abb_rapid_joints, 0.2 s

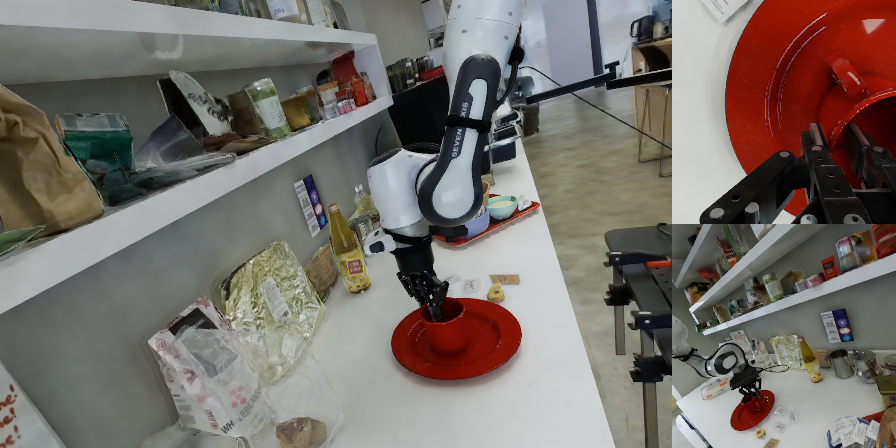R joints -5 31 10 -123 -14 153 -40, 553 60 66, -1 -1 -100, -82 57 1, 19. Camera 332 716 525, 47 -83 -29, -87 -38 -31
MoveAbsJ [-5.2,31.1,10.2,-123.5,-13.5,153.0,-39.9], vmax, fine, tool0;
g_MoveTo 18.5;

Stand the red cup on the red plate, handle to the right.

MoveAbsJ [-5.7,30.3,10.6,-124.0,-13.1,153.1,-40.4], vmax, fine, tool0;
g_MoveTo 29.6;
